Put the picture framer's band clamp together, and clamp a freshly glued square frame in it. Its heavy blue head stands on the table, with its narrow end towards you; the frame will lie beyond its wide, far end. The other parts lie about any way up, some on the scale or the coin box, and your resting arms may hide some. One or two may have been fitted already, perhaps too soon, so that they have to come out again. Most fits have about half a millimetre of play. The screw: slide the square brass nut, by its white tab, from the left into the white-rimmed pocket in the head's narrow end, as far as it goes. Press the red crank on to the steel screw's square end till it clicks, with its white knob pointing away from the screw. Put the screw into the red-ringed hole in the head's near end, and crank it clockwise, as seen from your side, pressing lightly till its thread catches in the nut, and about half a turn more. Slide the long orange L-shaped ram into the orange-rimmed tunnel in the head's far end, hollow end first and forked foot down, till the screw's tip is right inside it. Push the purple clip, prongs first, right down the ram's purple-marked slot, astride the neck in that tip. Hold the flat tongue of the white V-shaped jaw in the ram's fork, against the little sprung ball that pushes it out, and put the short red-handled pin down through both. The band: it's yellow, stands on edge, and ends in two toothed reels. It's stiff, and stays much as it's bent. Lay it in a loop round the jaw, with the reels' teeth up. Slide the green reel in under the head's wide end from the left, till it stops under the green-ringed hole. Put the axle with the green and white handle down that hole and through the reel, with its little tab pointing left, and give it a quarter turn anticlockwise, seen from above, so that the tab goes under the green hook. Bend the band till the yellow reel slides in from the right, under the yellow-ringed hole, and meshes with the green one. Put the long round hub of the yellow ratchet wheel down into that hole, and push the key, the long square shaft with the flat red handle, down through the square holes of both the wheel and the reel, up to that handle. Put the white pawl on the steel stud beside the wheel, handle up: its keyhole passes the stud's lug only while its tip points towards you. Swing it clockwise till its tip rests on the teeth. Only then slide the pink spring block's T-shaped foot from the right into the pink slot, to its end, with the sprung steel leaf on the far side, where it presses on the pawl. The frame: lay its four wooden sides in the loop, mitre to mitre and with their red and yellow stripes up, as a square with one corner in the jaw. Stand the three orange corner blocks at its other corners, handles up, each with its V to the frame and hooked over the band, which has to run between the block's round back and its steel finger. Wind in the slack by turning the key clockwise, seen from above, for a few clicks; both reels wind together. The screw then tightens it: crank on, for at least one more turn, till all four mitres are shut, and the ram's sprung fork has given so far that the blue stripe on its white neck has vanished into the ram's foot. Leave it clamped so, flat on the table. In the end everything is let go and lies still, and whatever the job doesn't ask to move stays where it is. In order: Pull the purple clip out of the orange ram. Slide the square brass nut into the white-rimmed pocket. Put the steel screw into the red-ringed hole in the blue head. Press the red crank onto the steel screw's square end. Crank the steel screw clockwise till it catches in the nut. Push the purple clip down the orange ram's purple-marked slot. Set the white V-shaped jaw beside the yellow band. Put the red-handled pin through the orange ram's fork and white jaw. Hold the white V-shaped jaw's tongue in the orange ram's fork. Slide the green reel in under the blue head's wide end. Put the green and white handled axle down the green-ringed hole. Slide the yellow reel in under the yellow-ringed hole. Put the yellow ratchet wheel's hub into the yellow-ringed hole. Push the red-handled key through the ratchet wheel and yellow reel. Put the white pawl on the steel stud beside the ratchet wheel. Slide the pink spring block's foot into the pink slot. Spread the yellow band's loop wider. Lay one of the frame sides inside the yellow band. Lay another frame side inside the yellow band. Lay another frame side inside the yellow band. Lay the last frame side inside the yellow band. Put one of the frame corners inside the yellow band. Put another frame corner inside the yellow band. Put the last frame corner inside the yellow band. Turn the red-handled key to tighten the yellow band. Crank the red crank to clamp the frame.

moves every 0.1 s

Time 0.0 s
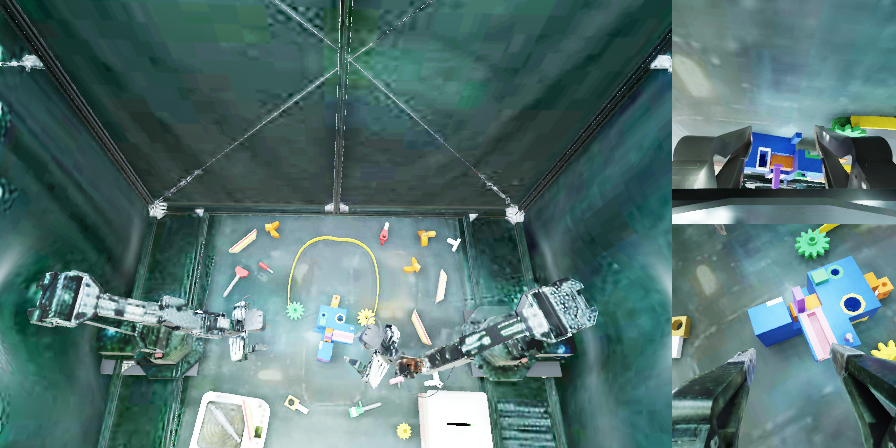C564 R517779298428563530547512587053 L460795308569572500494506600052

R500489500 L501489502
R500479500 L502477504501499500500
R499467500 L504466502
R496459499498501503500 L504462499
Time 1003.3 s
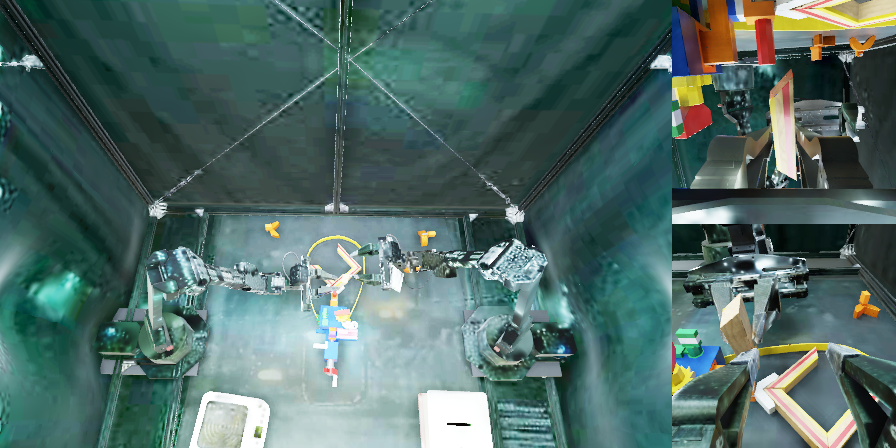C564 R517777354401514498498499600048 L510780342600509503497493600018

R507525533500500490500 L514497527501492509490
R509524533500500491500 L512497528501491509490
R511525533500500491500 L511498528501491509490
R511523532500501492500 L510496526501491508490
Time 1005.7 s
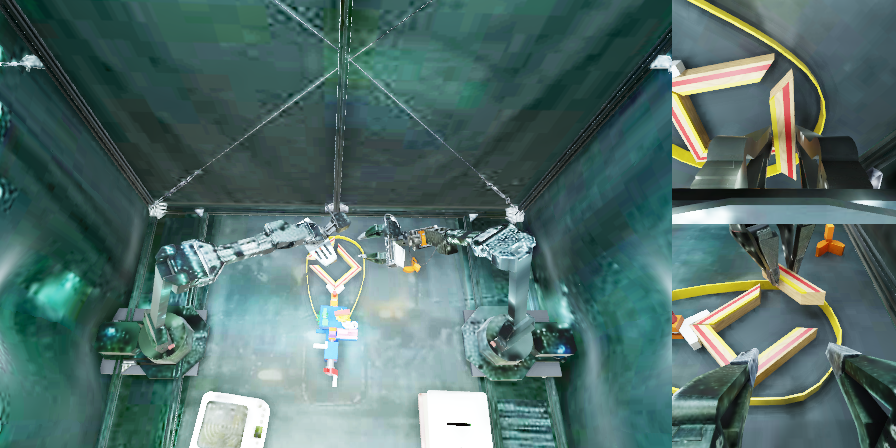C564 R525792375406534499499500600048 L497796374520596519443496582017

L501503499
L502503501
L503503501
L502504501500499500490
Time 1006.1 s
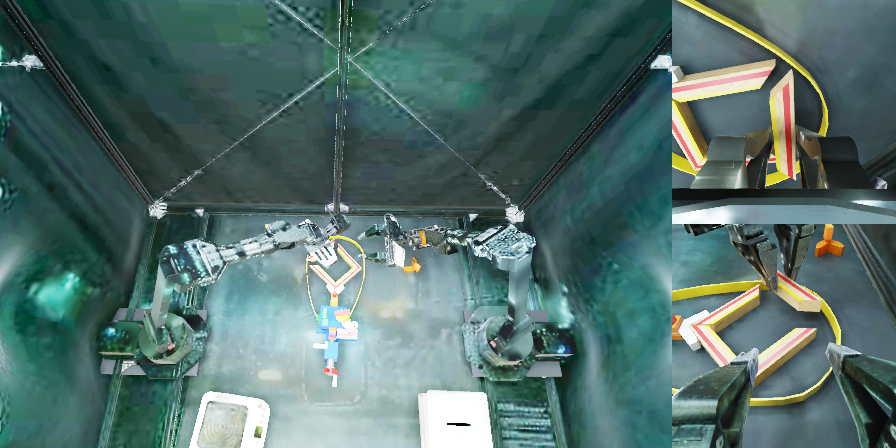C564 R525792375406534499499500600048 L497799374519596518443496582017

L500505500
L500505500499499501490
hold
hold
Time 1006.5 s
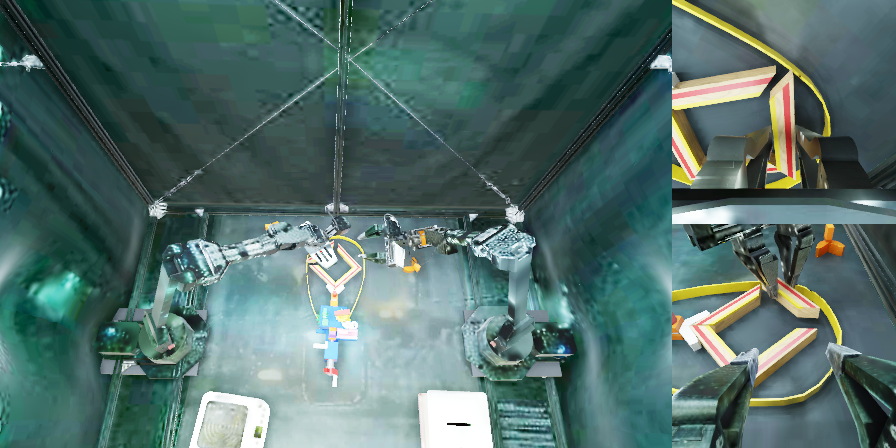C564 R525792375406534499499500600048 L496801373518597517442496582017

L501496501
L501496501
L501496501
L502496501
L502496501
L502496501
L502496501
L502496501
L502496501
L502496502
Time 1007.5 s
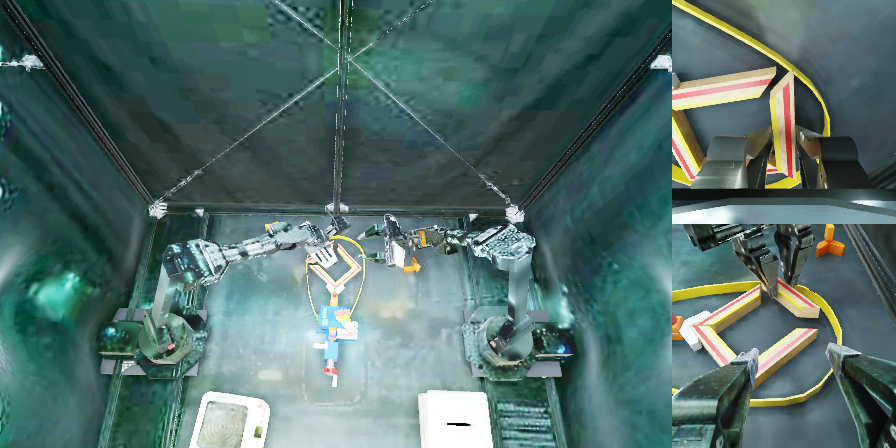C564 R525792375406534499499500600048 L496801373517597517442496581017

L502496501
L501497501
L500498501
L501498501
L501498501
L501498500
L501498500
L501498500
L501498500
L501498500
L501498500
L501498500
L505499499501500498490
L509500499501500496490
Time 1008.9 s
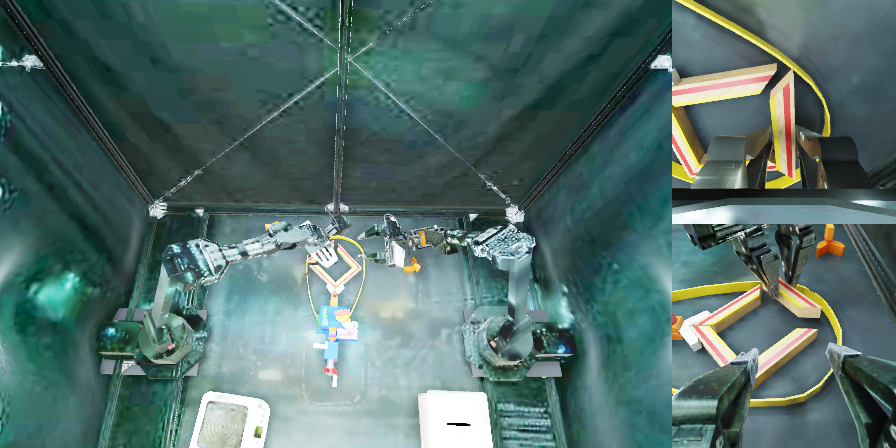C564 R525792375406534499499500600048 L497801374519597517441497581017

L508504499501501497490
L505508498
L502511498
L501513497
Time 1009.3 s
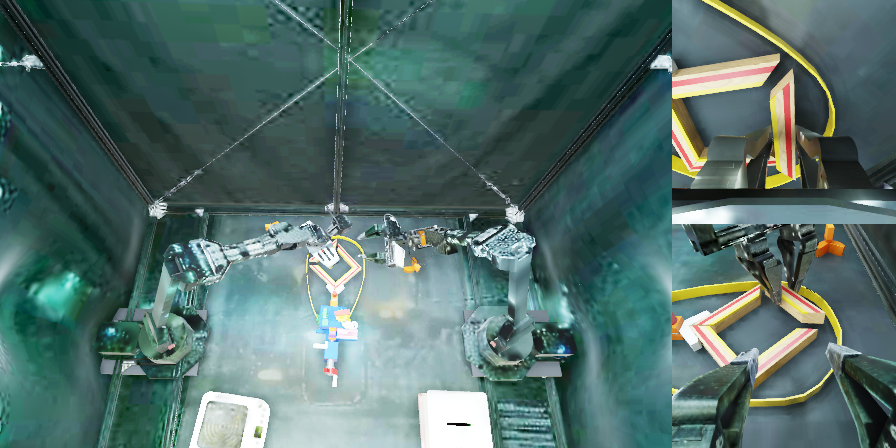C564 R525792375406534499499500600048 L499801374522596518441498581017

L500513497
L501512495
L501512493
L501511493
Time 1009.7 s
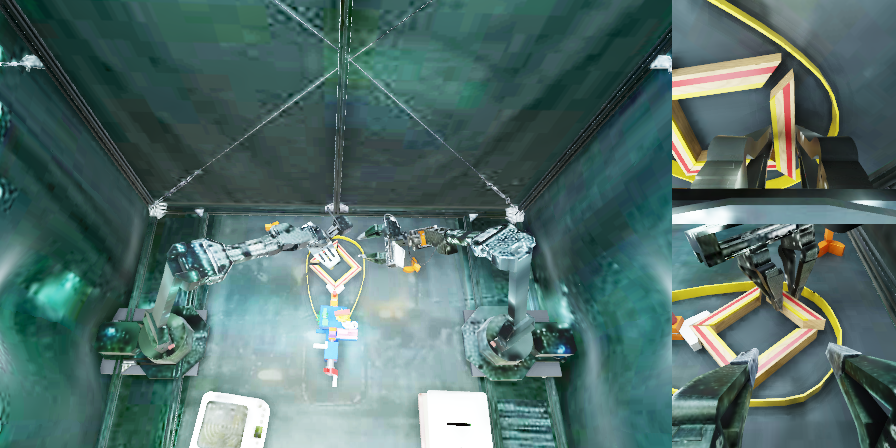C564 R525792375406534499499500600048 L500804375522596519441498581017

L500509493
L499507493
L499507494
L499507494
L499507494
L499506494
L499506494
L499506494
L499506494
L499505495
